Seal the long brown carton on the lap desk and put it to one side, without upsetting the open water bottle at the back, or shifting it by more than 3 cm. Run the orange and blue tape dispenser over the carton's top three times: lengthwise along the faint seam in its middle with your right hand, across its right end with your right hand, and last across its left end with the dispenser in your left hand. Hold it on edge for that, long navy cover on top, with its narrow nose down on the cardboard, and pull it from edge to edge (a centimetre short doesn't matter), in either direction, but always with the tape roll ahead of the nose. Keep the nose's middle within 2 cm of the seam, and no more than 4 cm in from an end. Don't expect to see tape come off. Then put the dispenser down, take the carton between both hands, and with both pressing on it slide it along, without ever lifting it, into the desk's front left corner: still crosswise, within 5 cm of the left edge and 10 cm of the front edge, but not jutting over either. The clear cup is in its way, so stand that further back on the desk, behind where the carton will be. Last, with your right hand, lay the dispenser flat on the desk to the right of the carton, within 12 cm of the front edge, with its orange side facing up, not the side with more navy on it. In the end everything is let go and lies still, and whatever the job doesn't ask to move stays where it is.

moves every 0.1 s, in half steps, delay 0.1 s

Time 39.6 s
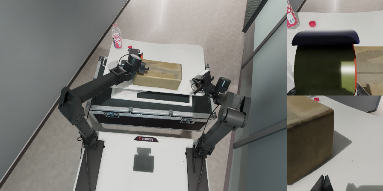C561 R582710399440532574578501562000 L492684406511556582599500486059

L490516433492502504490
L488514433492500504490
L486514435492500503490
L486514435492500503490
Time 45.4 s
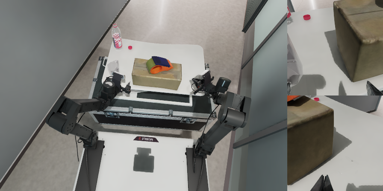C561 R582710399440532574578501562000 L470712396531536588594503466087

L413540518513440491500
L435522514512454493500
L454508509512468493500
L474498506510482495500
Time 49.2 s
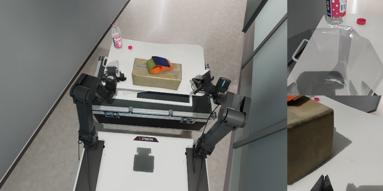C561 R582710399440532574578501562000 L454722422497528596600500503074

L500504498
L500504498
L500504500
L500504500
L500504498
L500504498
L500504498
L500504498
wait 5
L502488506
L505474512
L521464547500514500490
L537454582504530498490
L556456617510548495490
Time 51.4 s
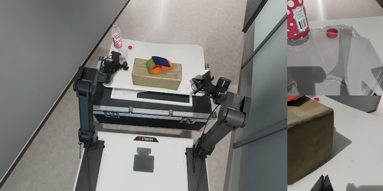C561 R582710399440532574578501562000 L467721452538534586592498461074

L524490537512520497490
L511492519512508497490
L507496510510504495490
L504500506506502498490
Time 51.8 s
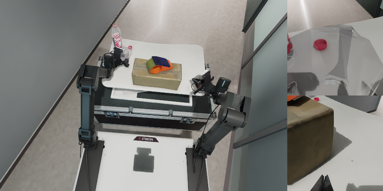C561 R582710399440532574578501562000 L470722457545530584588500453074

L502506504
L502504502502500498514
L500502502500498498514
L500504502500498498512
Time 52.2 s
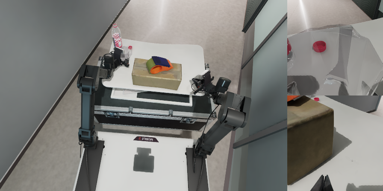C561 R582710399440532574578501562000 L470726456546533583588498452085

L501476510510498497500
L501460514514500495500
L501460514514500495500
L503466510512500497500
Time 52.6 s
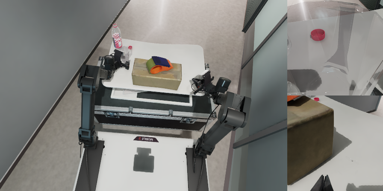C561 R582710399440532574578501562000 L470727456545533583588498453087

L502476506508500497500
L502484504
L500488502
L500492502
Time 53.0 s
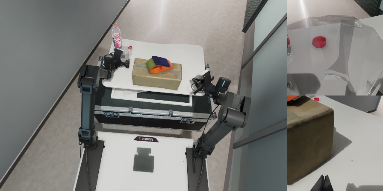C561 R582710399440532574578501562000 L470724457545530584588499453087

L502494500
hold
hold
hold
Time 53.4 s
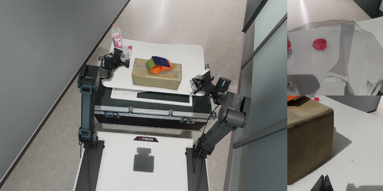C561 R582710399440532574578501562000 L470723457545529584588499453087

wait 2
L493500488
L488502477
L477500455
L464500440
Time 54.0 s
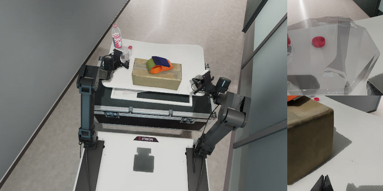C561 R582710399440532574578501562000 L469724452546529584588499452087

R492508504 L473496428502506502489
R485514509 L487496419500514502489
R473526518 L530498406500536504460
R468532526502498500500 L560500398498554504461
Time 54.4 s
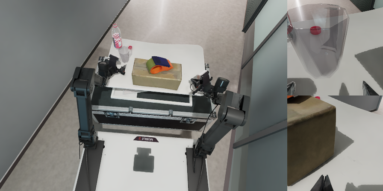C561 R579712400440532573578502563000 L466722439551530581585498447070

R464534530 L572504401498558504460
R464532530 L568508405496554504465
R472520528 L548512431496538504468
R481514521 L531510452496526504482
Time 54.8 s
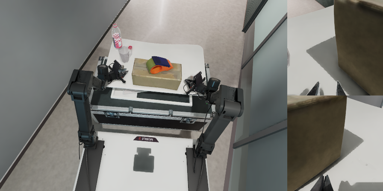C561 R571721404439533572577502564000 L479721420576530557561499420001

R493502514 L512510475496512504500
R499498510 L503512488496506502500
R500494506 L500512494
R500496504 L500512494
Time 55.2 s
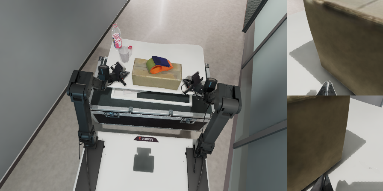C561 R570721405439532573577502564000 L481721418579531554557499418000

R500496504 L500512496
R500496504 L498512496
R500498502 L498510496
L500508498
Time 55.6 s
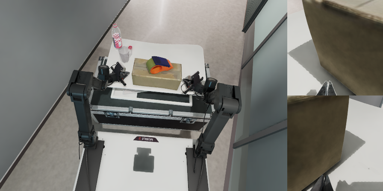C561 R571721406439532573577501564000 L481721417579531553556499417000

L500506498
hold
hold
hold
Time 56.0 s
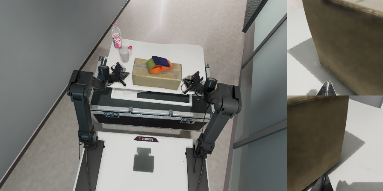C561 R571721406439531573577501564000 L481722417579532553556499417000

R492500503 L508500499
R486498503 L516500497
R478498503 L524500498
R474500504 L526498500
R470500504 L528496500
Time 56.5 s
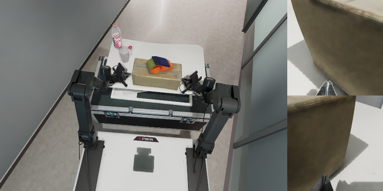C561 R567721407439531573577501564000 L484722416579533552555498417000

R470500504 L528494502
R472502504 L528494502
R464502500 L532494500
R458500497498492502500 L538492494
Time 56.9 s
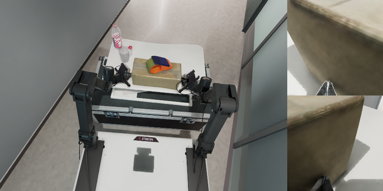C561 R565721409443532576580499560000 L487723417576534555559499419000

R453500491498488504500 L543492487502508496500
R453500485498484504500 L543490481502512494500
R453498483498480506500 L541490479500516494500
R443500482498478506500 L531488478500518494500
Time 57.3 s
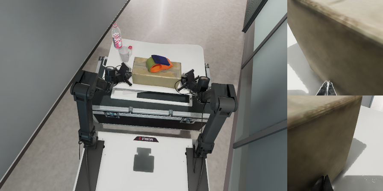C561 R565721410448533579583498556000 L487723419573534559563501422000

R433498482498478506500 L521490477500518494500
R419498485498478506500 L507490478500518494500
R411498486499476508500 L499488478500518494500
R397496489499476508500 L487488479499520492500
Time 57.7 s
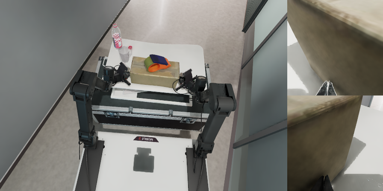C561 R561721411448534579583498555000 L483724420571535561565501424000

R387494491501476508500 L477486479501520492500
R381494492500476506500 L469484480501520492500
R381492492500476506500 L469484480501522492500
R383492493500478506500 L471482480501524492500
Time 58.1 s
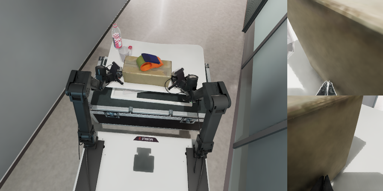C561 R548722414447534578582498557000 L471724422570536562566500425000

R383492493500478506500 L471480482503524492500
R383492493500478506500 L473480484503522492500
R383490491500478506500 L473480486503522490500
R385490491500478506500 L473480486503524490500
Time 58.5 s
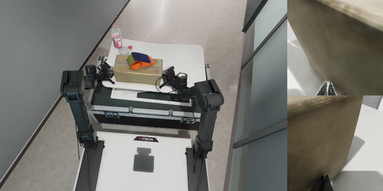C561 R534722417446534577581498558000 L456725423569537563567500426000

R387490491500480506500 L475480486503524490500
R399490488500480506500 L489480483503524490500
R411490486500480506500 L501480482503524488500
R423488485500480506500 L513480481503524488500
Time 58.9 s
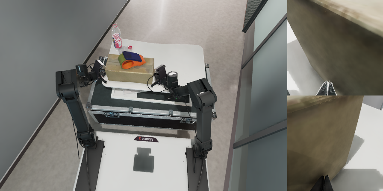C561 R521723419445534576580498559000 L444724425568537563568501426000

R427488483500480506500 L517480481503524488500
R439488480500480506500 L529480480503524488500
R448488477500480506500 L539480480503522486500
R466488474500480506500 L533480480503522486500
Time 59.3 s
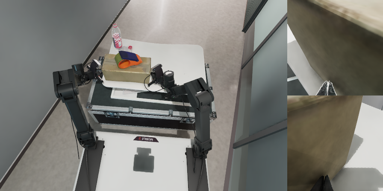C561 R517723420445534576580498559000 L439724425568537563567501426000

R478488473500480506500 L521480483503522486500
R496490472500480506500 L501480484503520486500
R514488475502482504500 L483482491503516490500
R525488484502490502500 L474488496502510494500
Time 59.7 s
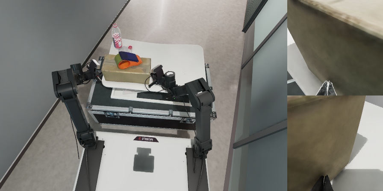C561 R517723416438534571575502566000 L439722424576532557560499420000

R532488496 L468498500
R520490499 L484500499
R506490498 L496498498
R500490498 L502496498
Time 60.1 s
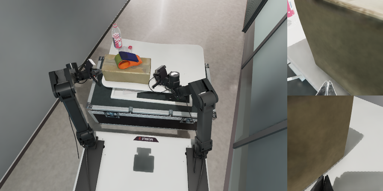C561 R522723416438534571575502566000 L435722424576532556560498420000

R500490498 L502496500
R500492498 L502496500
R500492498 L502496500
R500494500
hold
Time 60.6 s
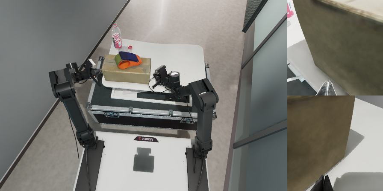C561 R522722416437533571575501566000 L435722424577532556559498420000

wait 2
R502484496506500498514 L493492488502494500514
R501470492510502493506 L487486479502488500509
R503434482523504481507 L469466460506474498528
R504410474530508470500 L455452449508464497522
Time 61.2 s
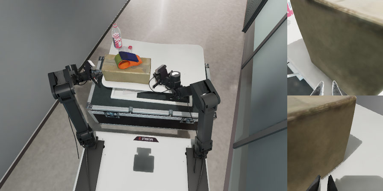C561 R522717414438531572575495566007 L434721419575531559563497422014

R496396468540508461513 L446446443510458497537
R488398467543510455510 L444444441510456497526
R460416468543512453515 L444446439508456496536
R436430474543514453511 L444448441508456496524
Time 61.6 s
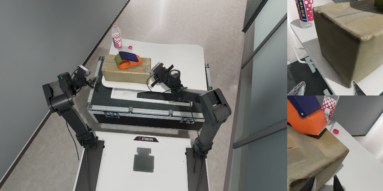C561 R519694408447522582572461557021 L425711407559526576579499439060

R407450480543514453514 L457462457506464496521
R391456487545514453509 L468472470504474498511
R391468491543514457511 L479486487502484500506
R399474492542514461507 L488494497502492500500
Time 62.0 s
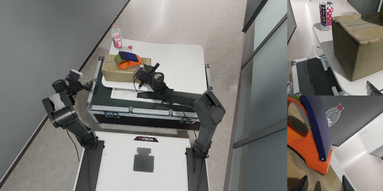C561 R498683403455510589558428538038 L419704398545522587589498455087

R432480496530512472506 L492502503
R456486499521510481500 L492500503
R484492505509508491500 L494500502
R496498504504504498500 L494500500
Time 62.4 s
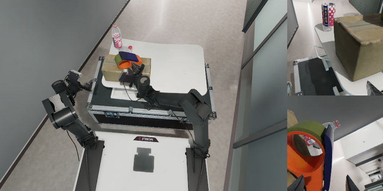C561 R485680401460501592546414521045 L418704398544522587590498456087

L494500500
L496500502
R500504502
R500504502
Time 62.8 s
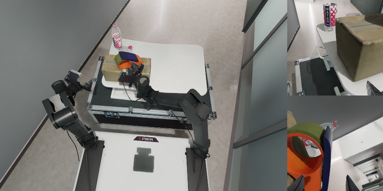C561 R485679402461500592546413520045 L418704398542521588590499457087

hold
hold
hold
hold
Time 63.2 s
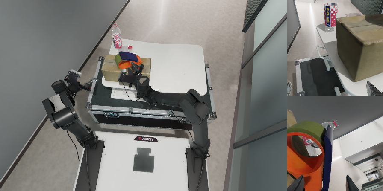C561 R485680402461500592546413519045 L418704398542521588590499457087

R493498516
R486496531
R481500547
R477504556
R477508554
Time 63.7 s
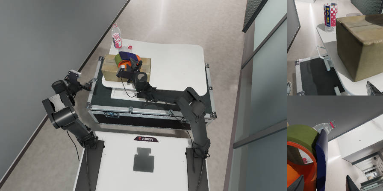C561 R482678409463498593547414518045 L418704398542521588590499457087

R477508550
R480506539
R482506533
R489506519498498498460
